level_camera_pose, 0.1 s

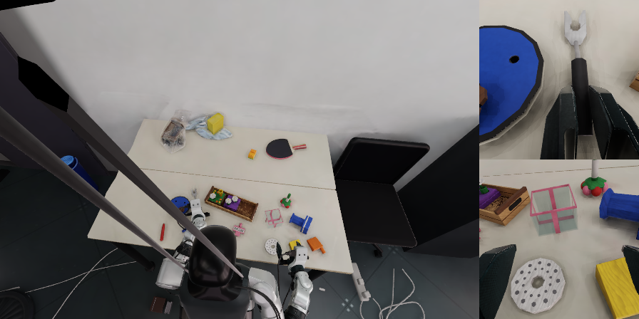R 230 926 283, -13 31 94, 98 17 8, 83. L -184 998 484, -24 50 83, 96 2 27, 13. Camera 1012, 2 79 62, 100 -3 0
R558732321487531594598517508083 L454749371476550583596502527013

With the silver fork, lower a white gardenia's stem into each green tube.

L456750371478550584597501525000
